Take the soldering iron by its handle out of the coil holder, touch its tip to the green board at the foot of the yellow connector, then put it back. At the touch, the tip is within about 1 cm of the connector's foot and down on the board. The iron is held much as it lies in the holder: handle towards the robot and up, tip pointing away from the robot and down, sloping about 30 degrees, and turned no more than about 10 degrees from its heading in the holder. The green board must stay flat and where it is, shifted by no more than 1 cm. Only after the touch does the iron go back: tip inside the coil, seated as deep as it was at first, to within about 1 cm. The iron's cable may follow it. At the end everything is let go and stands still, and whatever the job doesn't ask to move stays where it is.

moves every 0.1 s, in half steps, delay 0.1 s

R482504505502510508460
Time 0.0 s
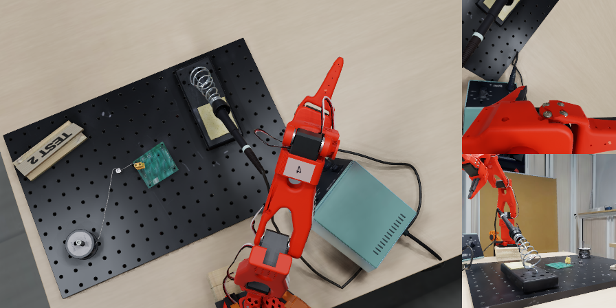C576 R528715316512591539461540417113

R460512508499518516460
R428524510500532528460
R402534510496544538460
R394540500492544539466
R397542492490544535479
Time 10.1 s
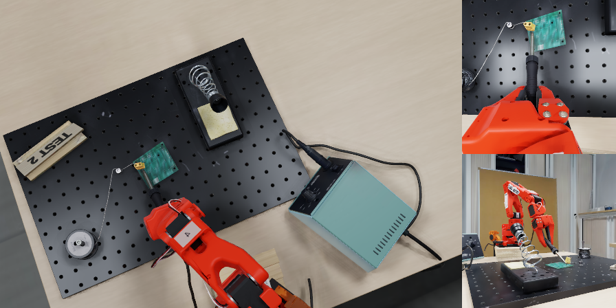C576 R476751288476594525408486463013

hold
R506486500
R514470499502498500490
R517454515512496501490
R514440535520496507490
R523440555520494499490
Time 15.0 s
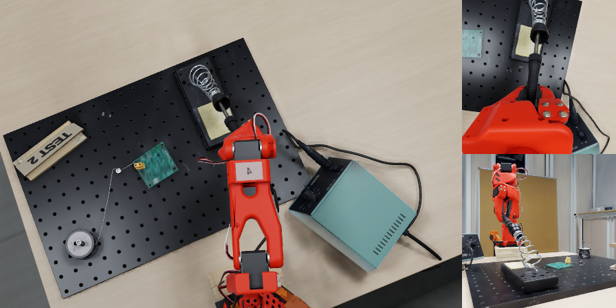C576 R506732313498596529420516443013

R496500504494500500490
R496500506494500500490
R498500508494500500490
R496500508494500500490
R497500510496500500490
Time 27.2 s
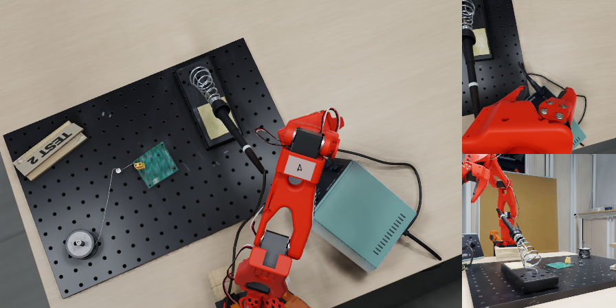C576 R529718313511594534404519478047

hold
hold
hold
hold
hold
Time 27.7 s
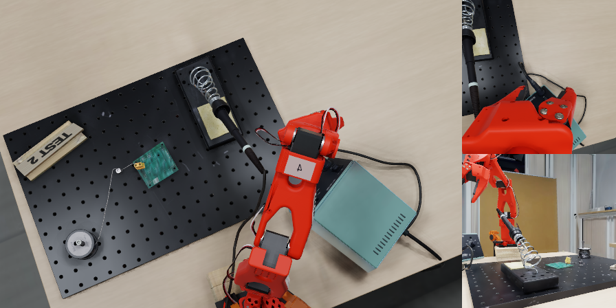C576 R529718313511594534404519478047

done
